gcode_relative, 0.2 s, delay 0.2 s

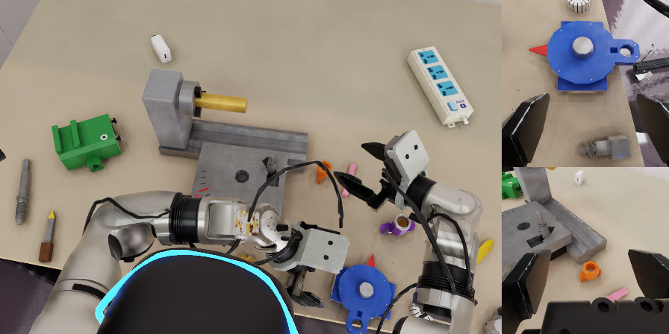R 394 -109 125, 43 83 -35, 88 -47 -5, 71. L 217 -110 57, -7 -69 -72, -100 7 4, 80. Camera 46 -38 710, 44 13 -89, 28 -96 0

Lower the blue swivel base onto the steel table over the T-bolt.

T1 G91 G1 X0.0 Y0.0 Z0.0 A0.0 B0.0 C0.0 S69.8
T2 G91 G1 X-0.5 Y-0.2 Z0.2 A0.0 B0.0 C0.0 S80.8
